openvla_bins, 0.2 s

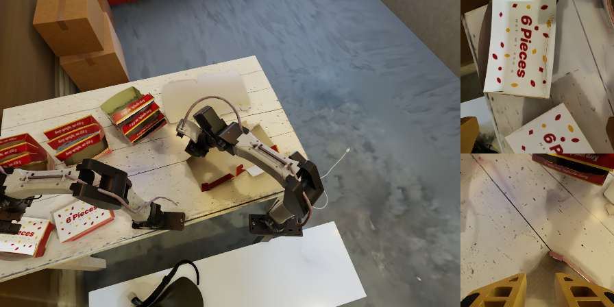R -144 -30 876, -66 13 74, 34 -83 44, 20. L -668 184 774, -48 46 75, 1 -85 53, 94. Camera 989, 2 -46 -89

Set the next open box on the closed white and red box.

128 128 128 128 128 128 55 139 112 127 131 129 139 255
